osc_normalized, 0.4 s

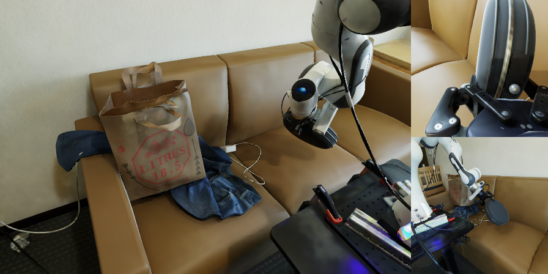R 495 -162 218, 24 -63 -74, -31 67 -67, 76. Camera 32 617 802, 64 -39 -67, -47 -88 6

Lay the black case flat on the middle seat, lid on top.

[-0.016, 0.047, -0.257, -0.311, -0.046, 0.042, 0.15]
